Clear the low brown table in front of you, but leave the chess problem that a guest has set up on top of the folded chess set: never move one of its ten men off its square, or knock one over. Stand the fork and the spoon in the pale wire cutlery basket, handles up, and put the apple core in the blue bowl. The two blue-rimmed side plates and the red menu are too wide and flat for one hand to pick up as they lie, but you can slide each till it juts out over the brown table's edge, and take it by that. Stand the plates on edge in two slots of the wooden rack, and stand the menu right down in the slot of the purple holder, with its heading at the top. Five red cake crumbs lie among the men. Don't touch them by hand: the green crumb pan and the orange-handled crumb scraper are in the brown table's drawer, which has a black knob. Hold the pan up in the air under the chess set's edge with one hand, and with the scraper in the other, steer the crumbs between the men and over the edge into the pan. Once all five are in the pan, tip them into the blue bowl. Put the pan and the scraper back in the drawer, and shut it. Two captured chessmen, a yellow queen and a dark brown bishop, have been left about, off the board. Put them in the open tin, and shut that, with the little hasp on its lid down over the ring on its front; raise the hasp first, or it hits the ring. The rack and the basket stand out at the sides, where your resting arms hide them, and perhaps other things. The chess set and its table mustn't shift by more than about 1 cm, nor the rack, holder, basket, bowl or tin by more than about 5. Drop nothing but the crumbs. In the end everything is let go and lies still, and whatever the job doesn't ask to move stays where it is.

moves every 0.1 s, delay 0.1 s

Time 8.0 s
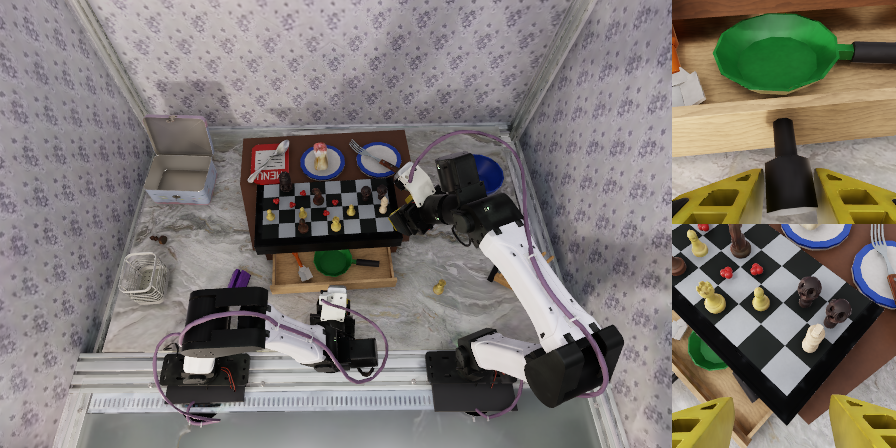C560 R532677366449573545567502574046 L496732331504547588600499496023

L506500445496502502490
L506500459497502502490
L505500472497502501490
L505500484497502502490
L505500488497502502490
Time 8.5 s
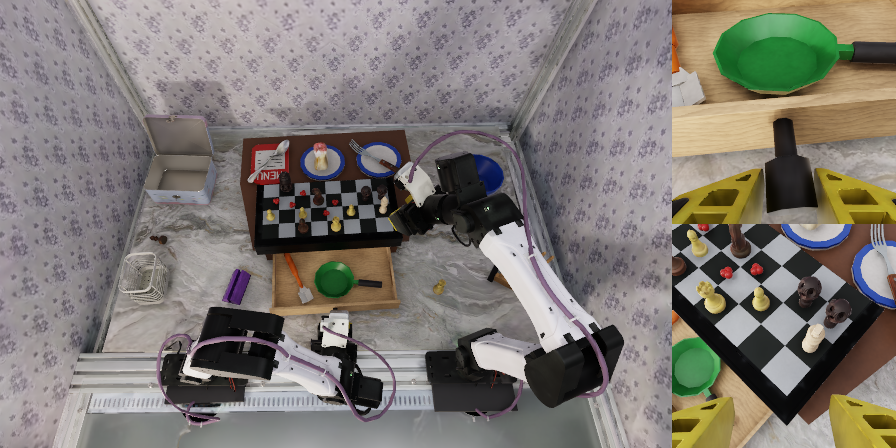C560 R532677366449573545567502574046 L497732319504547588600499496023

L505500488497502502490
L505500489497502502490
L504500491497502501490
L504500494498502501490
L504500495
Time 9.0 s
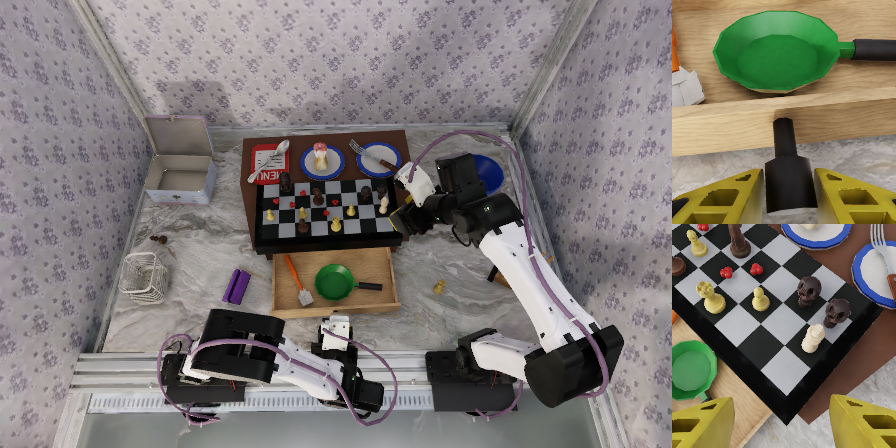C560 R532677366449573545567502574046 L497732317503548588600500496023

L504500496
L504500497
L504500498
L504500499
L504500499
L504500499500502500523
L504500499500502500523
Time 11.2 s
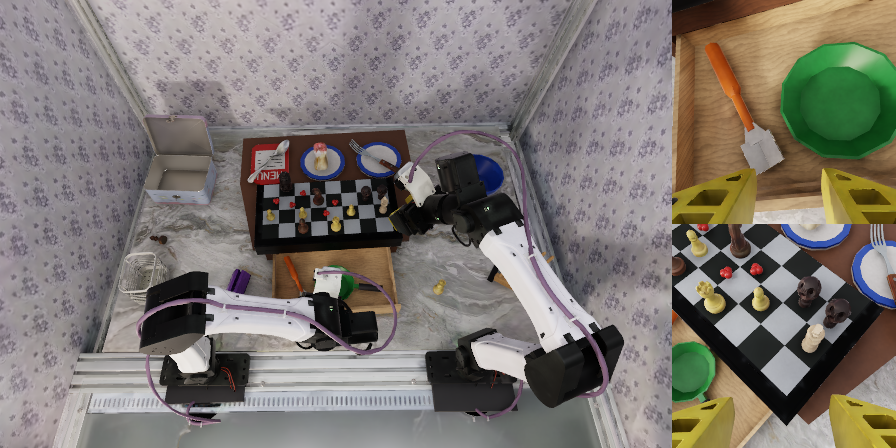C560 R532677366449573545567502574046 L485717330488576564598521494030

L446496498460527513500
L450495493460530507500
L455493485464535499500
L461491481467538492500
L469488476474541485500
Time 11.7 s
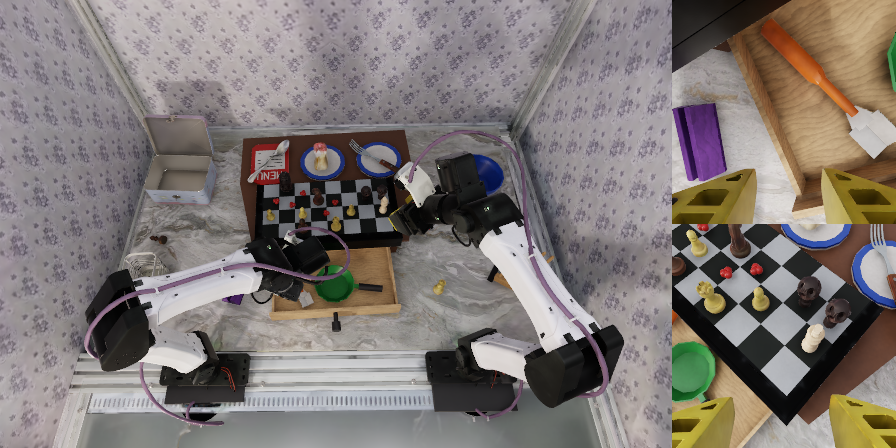C560 R532677366449573545567502574046 L463712337490594532591522464030

L476486474480543479500
L485483472489544476500
L492481472496544473500
L499479474504543473500
L503478476510541473500
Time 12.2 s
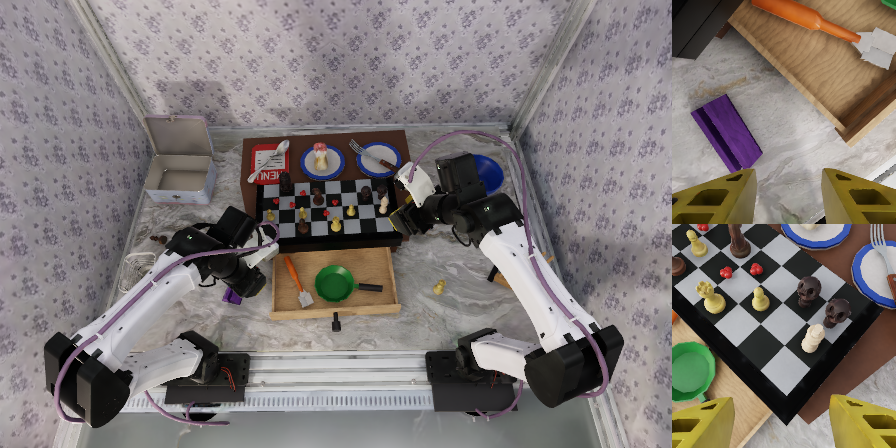C560 R532677366449573545567502574046 L448705335520596518573498431030

L506478479516538475500
L508477481520535476500
L513483484515527482500
L517488487509521486500
L519493489503515490500
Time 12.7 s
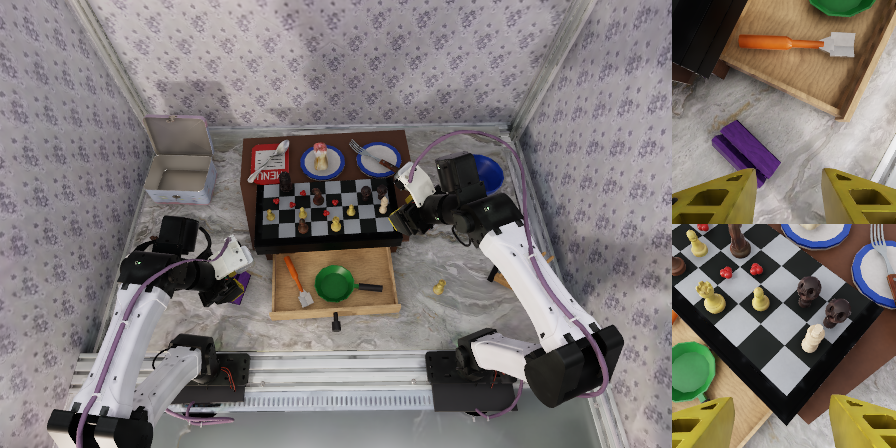C560 R532677366449573545567502574046 L442698332543586527549503413030

L516496491500510491500
L514496492499507492500
L513497492499506492500
L511497493499504493500
L509497495499503494500
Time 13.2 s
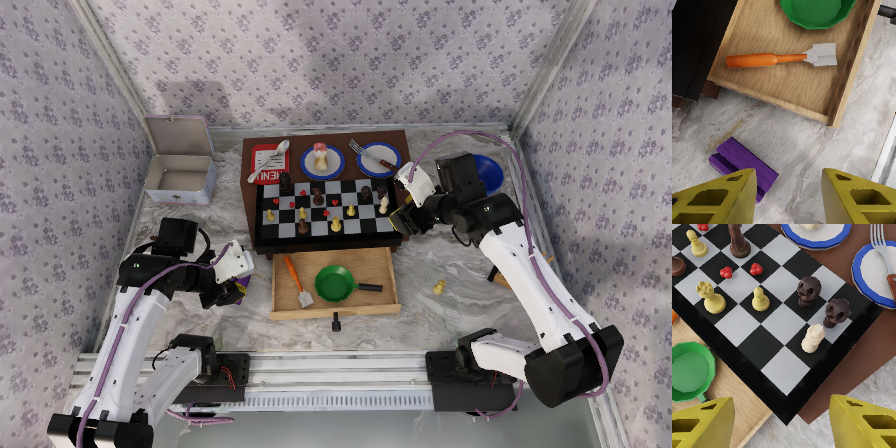C560 R532677366449573545567502574046 L445698330549583525541504409030

L506497497500502496500
L503498498
L501499499
hold
hold
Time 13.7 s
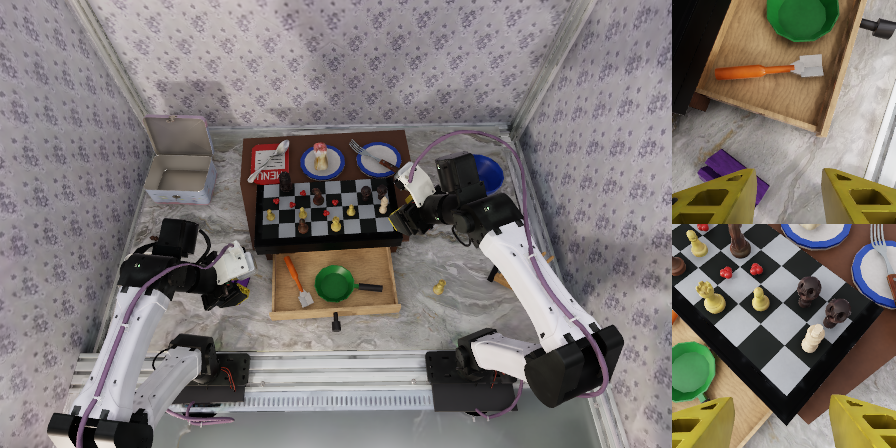C560 R532677366449573545567502574046 L447697329554581523538501408030

hold
R492486483510493503485
R485472464520487505485
R475486456522479502492
R469506458519475498500
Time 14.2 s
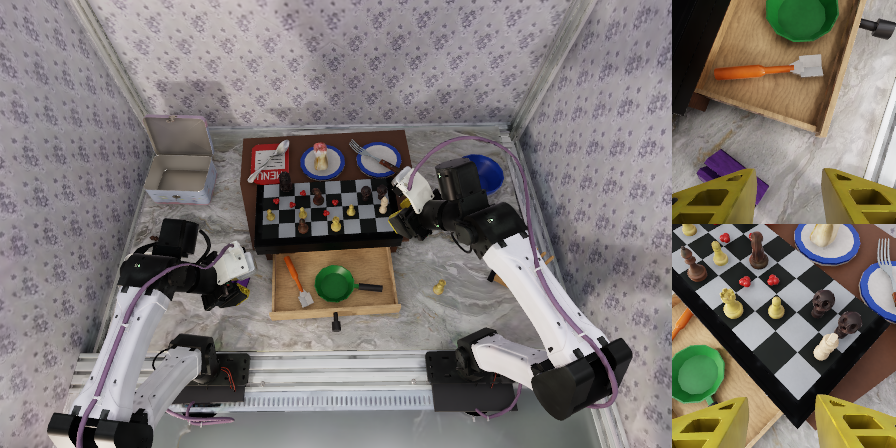C560 R529672360443567547561496579032 L447697329554581523538501408030

R468543476508476490500
R469567488499478484500
R476579494494482481500
R480581494492483481500
R487581490490485481500
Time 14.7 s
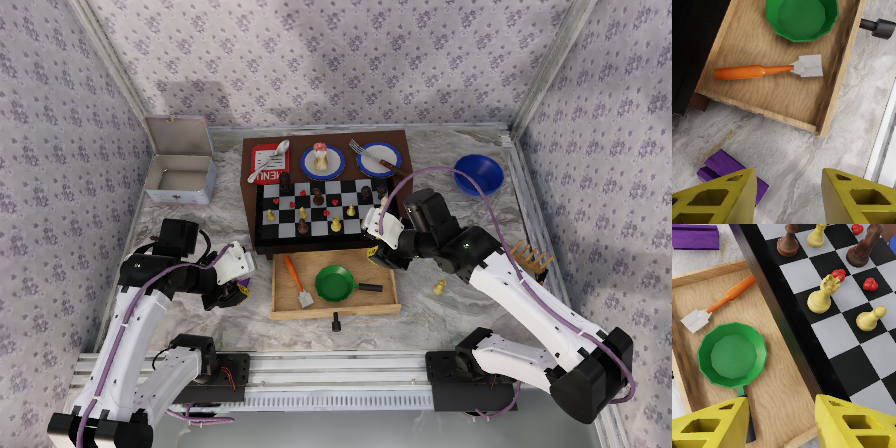C560 R516689349439573530532488594032 L447697329554581523538501408030

R491578487489485482500
R495580484487486481500
R499583480486487480500
R502559483490491486500
R505533488495494492500
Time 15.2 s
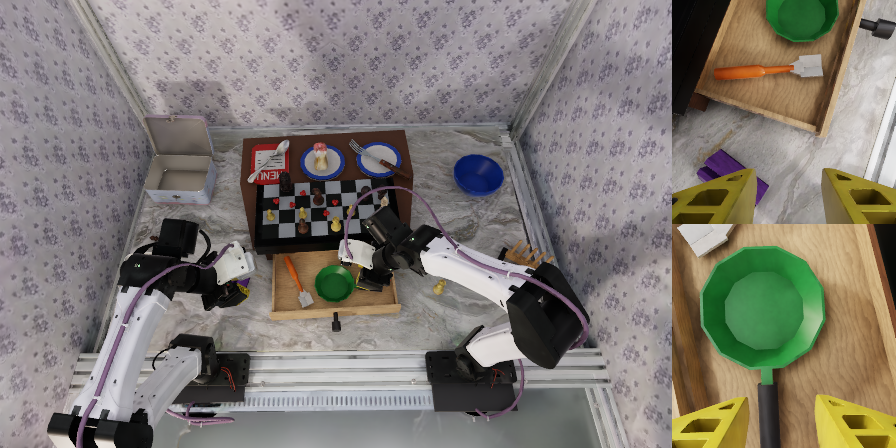C560 R511719345457590506514500599032 L447697329554581523538501408030

R506511494499497497500
R506507495
R507507494
R507508493498499498500
R507508493498499498500
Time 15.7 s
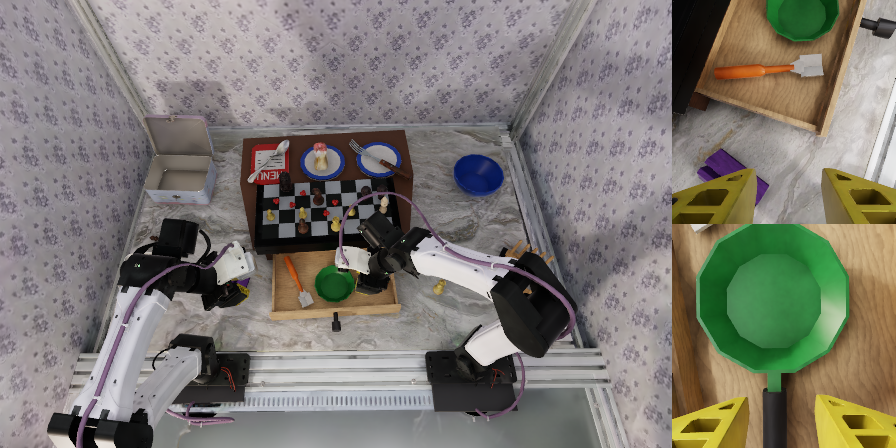C560 R510723344459591504510501599032 L447697329553581523538501408030

R506506495
R503502497
R502500499
hold
hold
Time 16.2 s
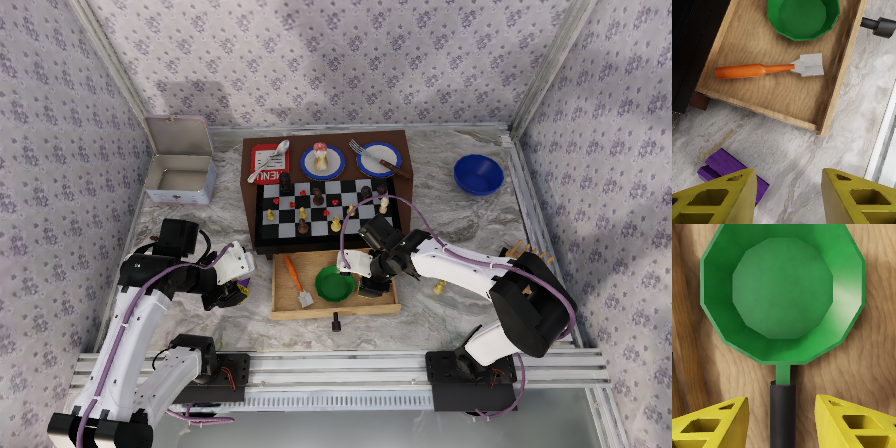C560 R512725343460592502509502600032 L447697329553581523538501408030

hold
R503509501
R504518502500502500500
R504521502
R502520505
R500516507
R500515507
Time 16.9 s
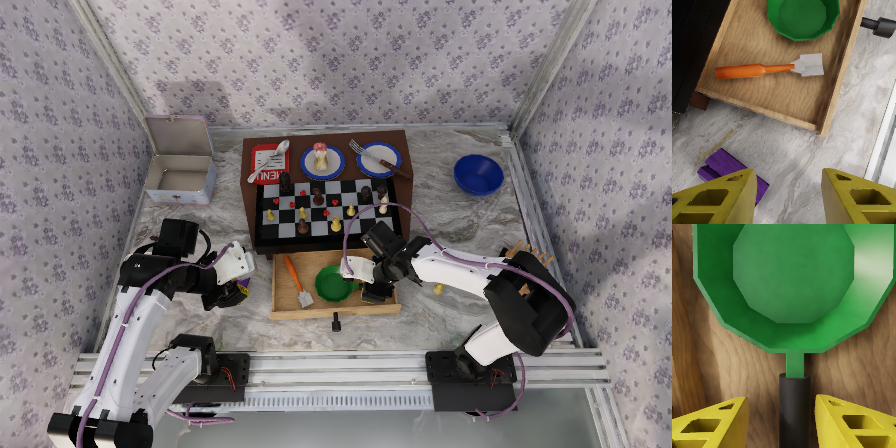C560 R514731341461592501510502600032 L447697329553581523538501408030

R499510506
R499507506
R498505505
R499505504
R500505503
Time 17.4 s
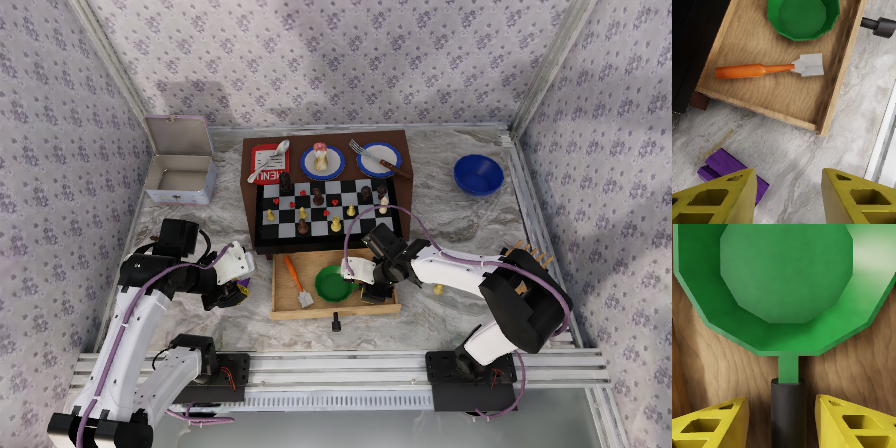C560 R514733342460592503510501599032 L447697329553581523538501408030

R500505503
R500504502
R500502501
hold
hold
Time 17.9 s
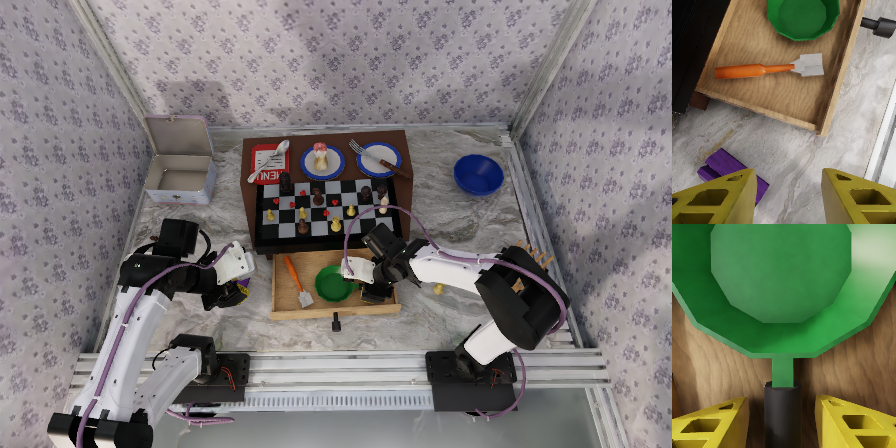C560 R514734343461592503511502599032 L447697329553581523538501408030

hold
hold
hold
R500500500499500500468
R500500500499500500468
R500500500499500500485
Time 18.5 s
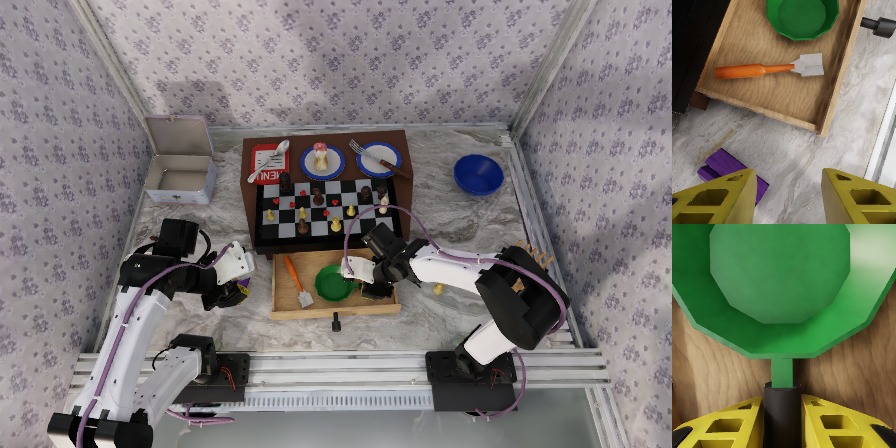C560 R514734343460592503511501599016 L447697329553581523538501408030

R500500500499500500485
R500500500499500500485
R500491497
R500481494498499499490
R502469490
R502457488
